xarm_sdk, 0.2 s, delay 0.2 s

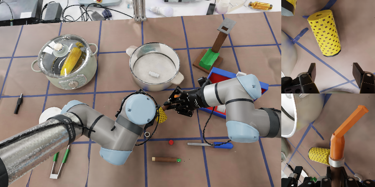R 432 -101 101, 9 73 -68, -65 -48 -60, 18. L 451 65 97, 41 22 -89, -70 70 -15, 62. Camera 174 -15 800, 41 3 -91, -2 -100 -5
right.set_servo_cartesian([432.3, -101.0, 101.2, -138.7, 25.4, -32.9])
right.set_gripper_position(172)
left.set_servo_cartesian([450.9, 65.3, 96.6, -170.4, 25.9, -130.8])
left.set_gripper_position(603)

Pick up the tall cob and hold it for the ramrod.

right.set_servo_cartesian([447.0, -269.1, 87.5, -160.8, 27.0, -81.9])
right.set_gripper_position(0)
left.set_servo_cartesian([432.2, -10.0, 64.2, -180.2, 35.5, -119.0])
left.set_gripper_position(600)
